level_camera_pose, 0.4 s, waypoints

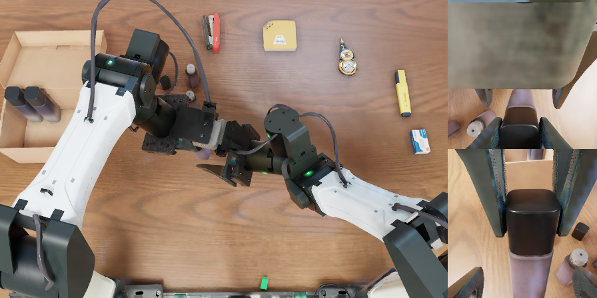R -35 755 256, -89 39 23, 23 -4 97, 61. L -59 713 261, 48 87 -7, -23 5 -97, 26. Camera 886, 0 95 33, 100 0 0
R491689314411539523523496597061 L485678315548587493477505403026

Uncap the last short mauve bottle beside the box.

R489686316410537524524494597022 L487677314551586492478504403000
